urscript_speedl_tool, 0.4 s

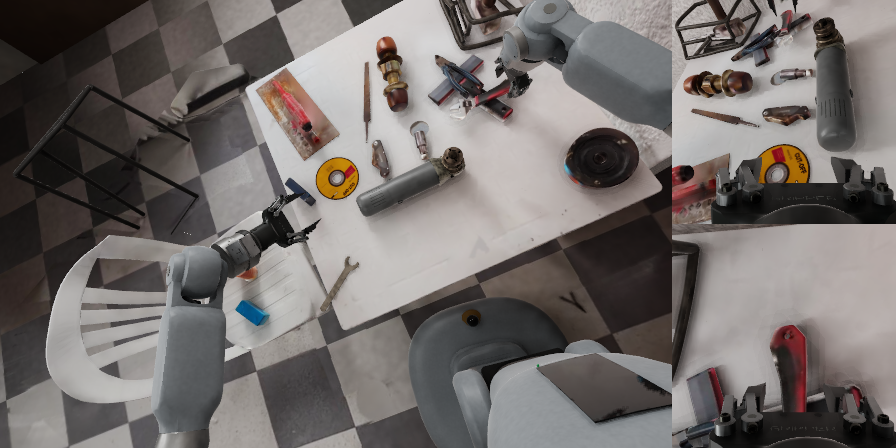R 215 897 537, 0 97 23, 38 21 -90, 55. L -247 778 221, 51 64 57, 43 39 -82, 67. Camera 947, -23 95 22, 97 23 0

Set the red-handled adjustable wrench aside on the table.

speedl(in_tool([0.002, -0.002, 0.040, 0.01, 0.01, 0.00]), a=5) # right
rq_move(218) # right
speedl(in_tool([0.000, 0.000, 0.000, 0.00, 0.00, 0.00]), a=5) # left
rq_move(90) # left
